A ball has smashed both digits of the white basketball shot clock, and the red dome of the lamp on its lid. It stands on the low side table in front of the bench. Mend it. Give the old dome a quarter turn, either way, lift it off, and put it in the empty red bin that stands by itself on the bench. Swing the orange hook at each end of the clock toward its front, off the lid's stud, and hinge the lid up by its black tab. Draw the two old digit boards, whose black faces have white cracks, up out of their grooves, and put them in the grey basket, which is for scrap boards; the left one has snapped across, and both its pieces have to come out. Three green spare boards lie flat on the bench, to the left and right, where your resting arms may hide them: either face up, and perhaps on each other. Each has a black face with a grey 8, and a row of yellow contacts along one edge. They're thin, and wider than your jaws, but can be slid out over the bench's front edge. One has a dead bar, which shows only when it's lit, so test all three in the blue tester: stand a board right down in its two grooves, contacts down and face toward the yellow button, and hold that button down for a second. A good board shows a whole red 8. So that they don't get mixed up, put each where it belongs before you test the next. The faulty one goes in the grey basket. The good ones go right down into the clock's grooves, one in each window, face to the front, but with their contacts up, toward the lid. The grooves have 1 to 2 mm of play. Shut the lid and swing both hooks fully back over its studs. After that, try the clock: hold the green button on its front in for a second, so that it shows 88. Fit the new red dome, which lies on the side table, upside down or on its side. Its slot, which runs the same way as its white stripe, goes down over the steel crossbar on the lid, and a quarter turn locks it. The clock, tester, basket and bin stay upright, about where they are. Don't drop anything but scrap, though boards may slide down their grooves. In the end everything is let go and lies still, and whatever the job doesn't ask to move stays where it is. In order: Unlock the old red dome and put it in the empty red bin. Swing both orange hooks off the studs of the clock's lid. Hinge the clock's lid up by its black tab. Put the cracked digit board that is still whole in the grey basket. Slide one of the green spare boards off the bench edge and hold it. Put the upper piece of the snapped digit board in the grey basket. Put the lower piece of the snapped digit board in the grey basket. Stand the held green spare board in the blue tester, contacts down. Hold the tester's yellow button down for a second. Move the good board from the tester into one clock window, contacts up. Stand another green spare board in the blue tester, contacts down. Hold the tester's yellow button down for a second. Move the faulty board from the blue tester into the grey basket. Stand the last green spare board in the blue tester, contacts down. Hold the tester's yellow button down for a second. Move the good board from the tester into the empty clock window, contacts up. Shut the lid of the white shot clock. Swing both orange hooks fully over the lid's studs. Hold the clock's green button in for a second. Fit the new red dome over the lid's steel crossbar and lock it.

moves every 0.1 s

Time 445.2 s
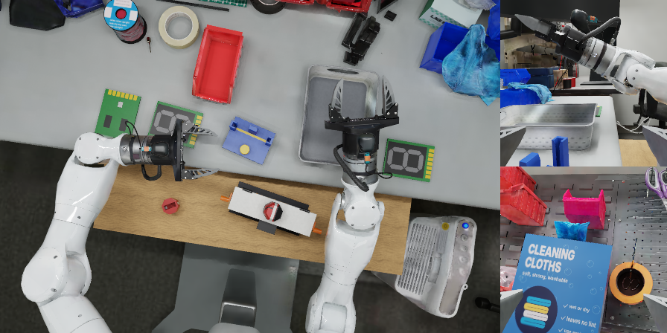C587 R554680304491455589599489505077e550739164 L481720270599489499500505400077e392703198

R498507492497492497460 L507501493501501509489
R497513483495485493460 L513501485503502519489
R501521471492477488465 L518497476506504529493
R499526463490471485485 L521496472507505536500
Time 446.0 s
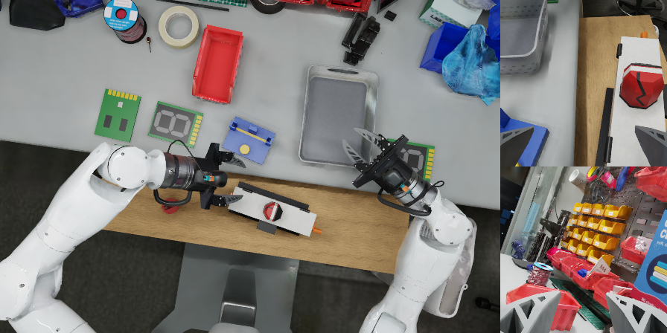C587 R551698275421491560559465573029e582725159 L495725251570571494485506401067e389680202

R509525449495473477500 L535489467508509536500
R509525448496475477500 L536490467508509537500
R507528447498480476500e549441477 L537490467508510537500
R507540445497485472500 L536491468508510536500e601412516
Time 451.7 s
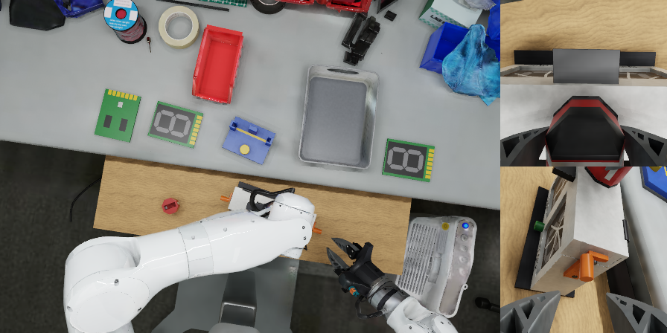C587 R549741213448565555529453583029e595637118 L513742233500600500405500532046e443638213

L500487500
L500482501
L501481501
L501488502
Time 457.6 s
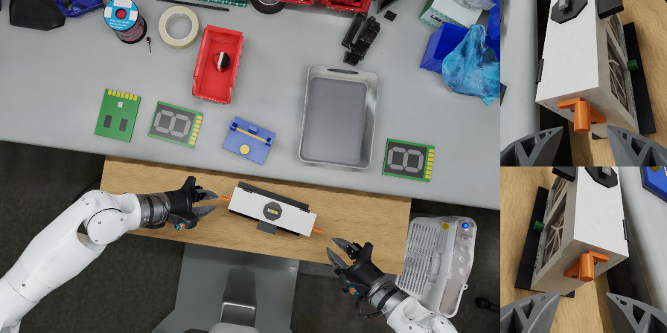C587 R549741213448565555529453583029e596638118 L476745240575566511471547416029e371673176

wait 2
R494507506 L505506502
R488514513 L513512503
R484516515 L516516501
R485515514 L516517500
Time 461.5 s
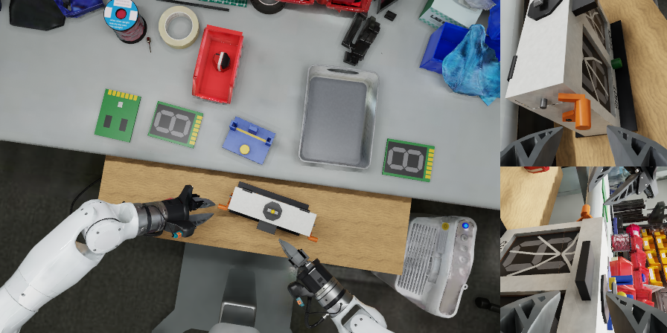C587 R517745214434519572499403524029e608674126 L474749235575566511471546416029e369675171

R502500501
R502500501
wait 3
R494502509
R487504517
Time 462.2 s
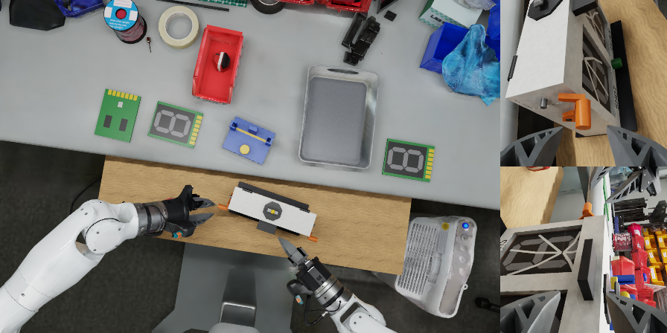C587 R516747216434520573499403525029e608676127 L474749235575566511471546416029e369675171

R483503520
R484503519
R491489512490502506500
R498475507479503512500
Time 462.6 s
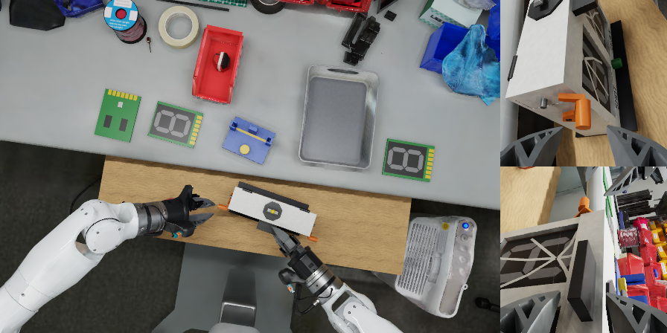C587 R512746222435524572506407537029e608681128 L474749235575566511471546416029e369675171

R499465506475502515500
R501465510474502515500
R503466516473503515500
R504469521473504515500
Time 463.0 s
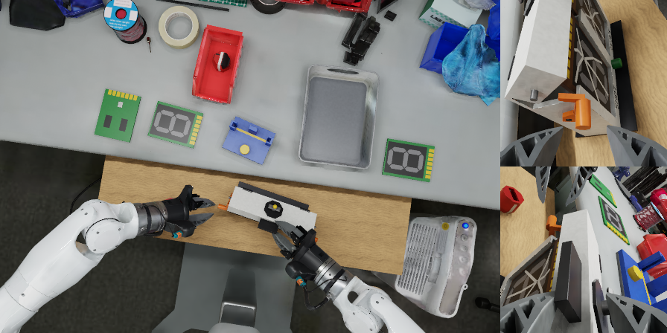C587 R513735226431538561528436571029e608673127 L474749235575566511471546416029e369675171

R506473525473505514500
R509477528473505514500
R511482531472506514500
R512487534471507514500
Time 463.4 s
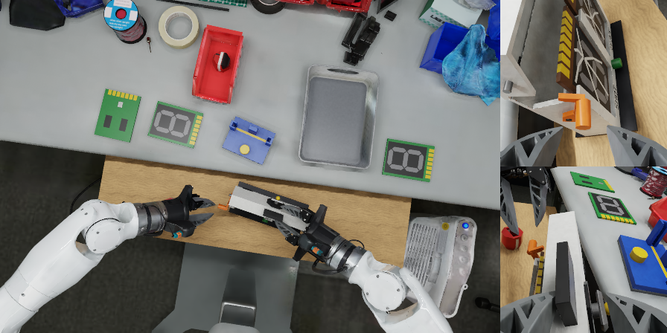C587 R515729235426547548544481588029e608680133 L474749235575566511471546416029e369675171

R512493534470508513500
R512498533470508513500
R510504531469508513500
R510508531468509513500
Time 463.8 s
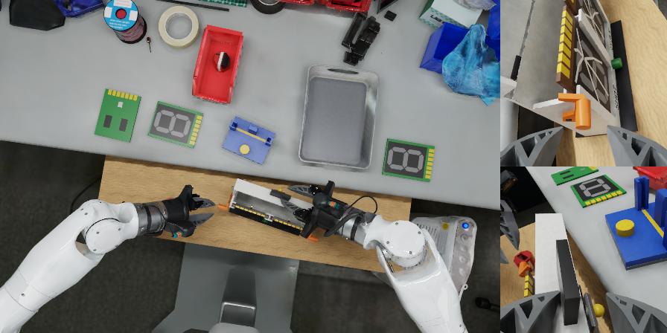C587 R519730246421552533553530579029e605693147 L474749235575566511471546416029e369675171

R509514528467509512500
R509518525467509511500
R505511515481505507500
R502503507495502502500
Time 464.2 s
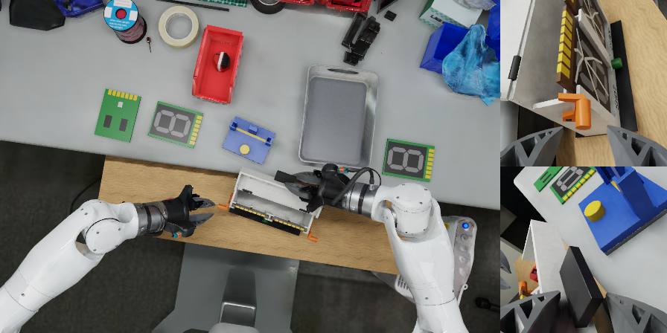C587 R522735254417551523554561558029e600700160 L474749235575566511471546416029e369675171

hold
hold
hold
hold
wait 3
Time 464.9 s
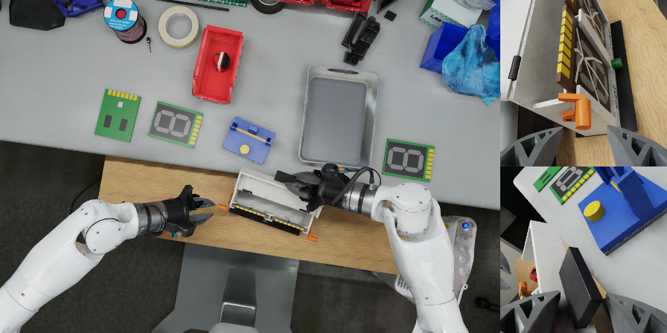C587 R522735254417551522554561558029e600699160 L474749235575566511471546416029e370674171

R512491496 L495496514506506506531
R524483493 L489492528512512512531
R527478488502494492500 L486487542518518517520
R521476484504488484500 L484487546520521521500
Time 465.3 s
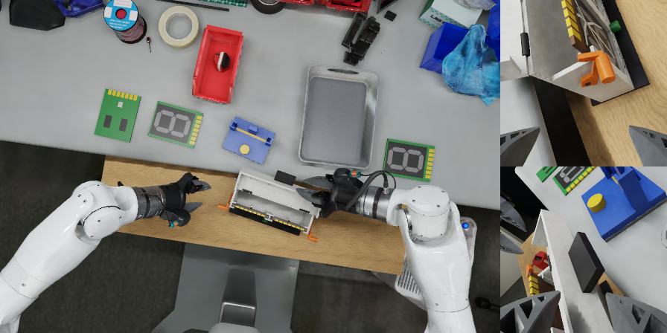C587 R530730249420558518554556562029e603693159 L468746247563577511448553433059e373671179

R507477480506483476493e505459513 L484487550520521522500
R498484476507479471493e503444516 L486487549520522522500
R492496470507477468500 L485489549520522522500
R492506468507478466500 L486489549520522522500
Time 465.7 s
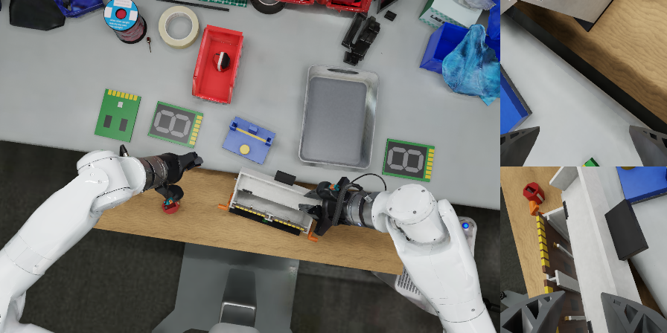C587 R528726239446584504551529581022e602672165 L460742267541589519416545469059e381664192

R492519465505480465500 L485490549520521522500
R495529465504481463500 L486490549521521521500e517495519
R497537467502483464500e449416527 L487490548520522521500e514499516
R498538471501485467500 L486495546519521521500
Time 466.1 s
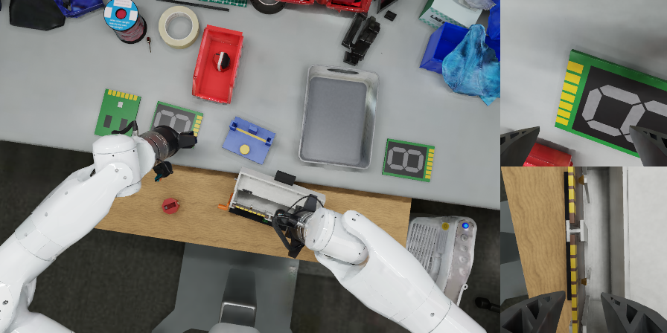C587 R523738226489599500536504593022e589643174 L452737288521590538402520508059e387661199

R503523486501492481500 L488497540516518518500
R503508494500497493500e477478504 L490497532513516515500
R503500502e489486498 L495499517507509508500
R504499503 L500501504502502502500
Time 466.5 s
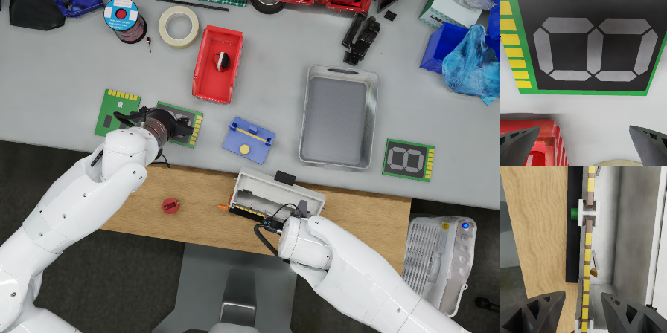C587 R524742223500600500532500595022e578634178 L448735299514586548404500526059e389661201

R502500501 L502502499
L502502499
L502502499
L501502499
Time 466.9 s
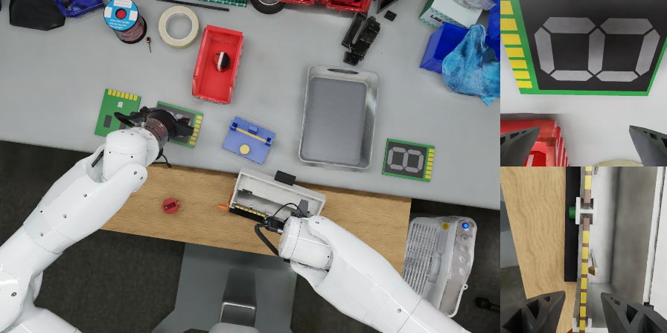C587 R524742223500600500532500595022e579634178 L449736299514586549404500526059e389661201

hold
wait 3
R500510500
R500519501
R500525498
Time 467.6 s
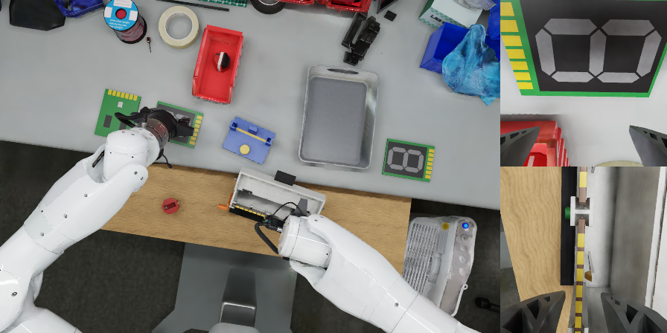C587 R524746224500600501532499595022e578635179 L449736299514586548404500527059e389662202

R499525497e488498509
R499515497499500500478e488493505
R505505500500500499478
R502500501500500500491
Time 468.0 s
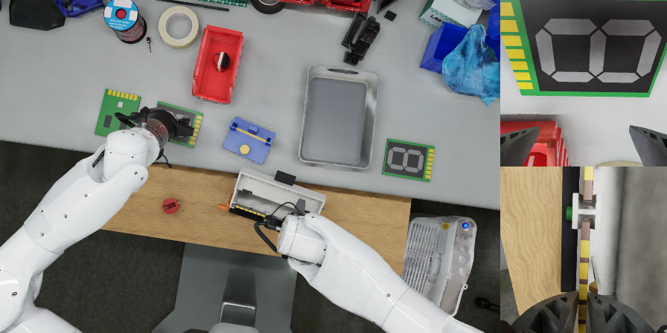C587 R524751224500600500532500595004e576635181 L449736299514586548404500527059e389662202

hold
hold
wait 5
R500494501
R500488502
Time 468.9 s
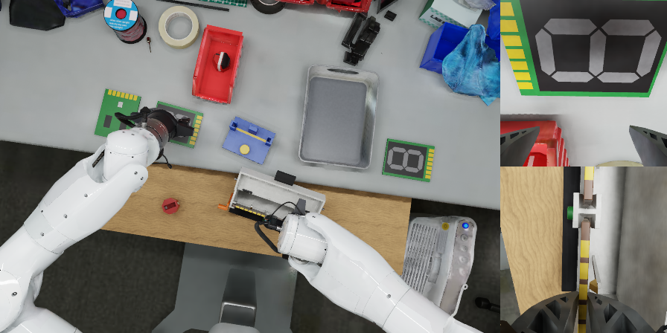C587 R524750223500600499532501595004e575633181 L449736299514586548404500527059e389662202

R500478503e487478489
R500472503e483472484
R501465504
R501463504
